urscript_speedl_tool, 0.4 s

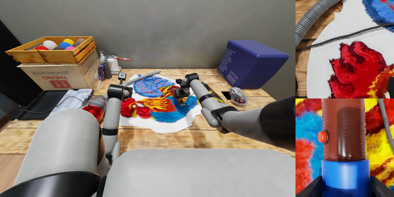R 247 558 564, -8 93 35, 98 1 20, 44. L -171 438 499, -12 64 76, 98 19 0, 89. Base. Camera 627, 0 71 70, 100 0 0

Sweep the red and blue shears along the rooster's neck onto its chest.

speedl(in_tool([-0.019, 0.057, 0.019, 0.01, 0.01, 0.02]), a=5) # right
rq_move(255) # right
speedl(in_tool([0.000, 0.000, 0.000, 0.00, 0.00, 0.00]), a=5) # left
rq_move(2) # left
set_base([0.000, 0.000, 0.000])
